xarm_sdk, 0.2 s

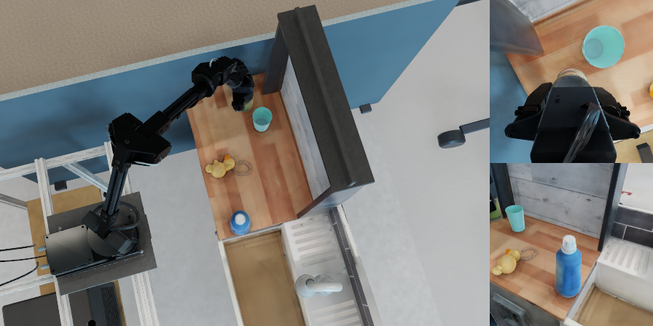R 364 233 82, 14 -8 -99, -41 -91 2, 43. Camera 245 -163 1109, 8 22 -97, 96 -29 1
arm.set_servo_cartesian([364.0, 233.0, 82.1, 179.0, -9.4, -23.9])
arm.set_gripper_position(722)

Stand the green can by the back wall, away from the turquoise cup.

arm.set_servo_cartesian([364.2, 217.2, 122.2, 179.5, -9.4, -24.9])
arm.set_gripper_position(0)
